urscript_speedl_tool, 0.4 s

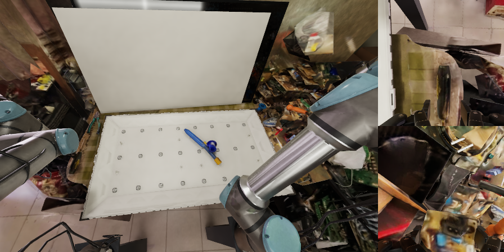R 756 525 571, -9 98 18, -90 0 -43, 78. L -501 672 274, 0 100 0, -100 0 -7, 48. Camera 751, 6 82 57, 100 -7 0

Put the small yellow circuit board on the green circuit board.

speedl(in_tool([-0.033, -0.015, 0.046, 0.00, 0.00, 0.00]), a=5) # right
rq_move(62) # right
speedl(in_tool([0.000, 0.000, 0.000, 0.00, 0.00, 0.00]), a=5) # left
rq_move(116) # left
